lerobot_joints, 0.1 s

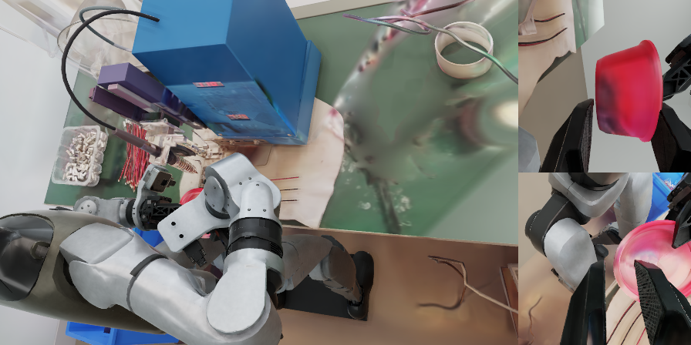R joints 37 -81 -17 -31 17 -38 71, 60 -148 127, -28 62 -73, 75 62 23, 19. L joints 7 14 -17 -15 -72 68 -24, 99 -71 80, 4 -100 -3, -7 -3 100, 35. Camera -3 -550 722, 23 47 -85, 11 -88 -46
{"right_j1.pos": 37.2, "right_j2.pos": -81.1, "right_j3.pos": -17.1, "right_j4.pos": -31.5, "right_j5.pos": 16.8, "right_j6.pos": -38.3, "right_j7.pos": 71.4, "right_grip.pos": 23, "left_j1.pos": 6.9, "left_j2.pos": 14.4, "left_j3.pos": -16.7, "left_j4.pos": -14.9, "left_j5.pos": -71.8, "left_j6.pos": 67.7, "left_j7.pos": -24.2, "left_grip.pos": 42}

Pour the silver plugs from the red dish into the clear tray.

{"right_j1.pos": 37.2, "right_j2.pos": -81.1, "right_j3.pos": -17.1, "right_j4.pos": -31.5, "right_j5.pos": 16.8, "right_j6.pos": -38.3, "right_j7.pos": 71.4, "right_grip.pos": 24, "left_j1.pos": 6.9, "left_j2.pos": 14.1, "left_j3.pos": -17.4, "left_j4.pos": -14.8, "left_j5.pos": -71.7, "left_j6.pos": 67.6, "left_j7.pos": -25.2, "left_grip.pos": 34}
